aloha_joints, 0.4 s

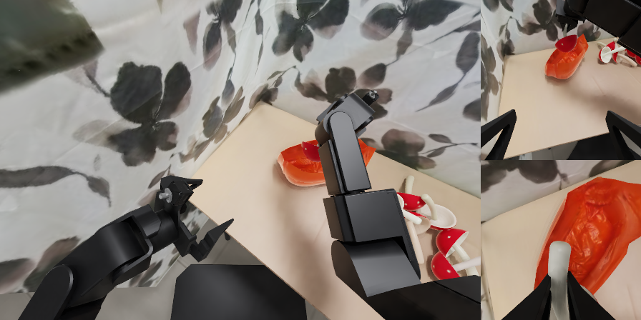R joints -22 2 9 -85 1 -58 80, 597 -246 208, 40 -19 -90, -73 -66 -18, 15. L joints -22 -21 -12 128 21 -28 -38, 355 71 288, 58 -70 -42, -77 -64 0, 99. Torso joints 0. Base. Camera 219 24 688, 50 -1 -86, 1 -100 2
[-0.384, -0.362, -0.206, 2.239, 0.360, -0.481, -0.659, 0.99, -0.383, 0.029, 0.159, -1.483, 0.019, -1.008, 1.392, 0.15, 0.000, 0.000, 0.000, 0.000]

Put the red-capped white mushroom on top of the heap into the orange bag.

[-0.384, -0.362, -0.206, 2.239, 0.360, -0.481, -0.659, 0.99, -0.419, -0.018, 0.170, -1.418, 0.025, -1.031, 1.365, 0.00, 0.000, 0.000, 0.000, 0.000]
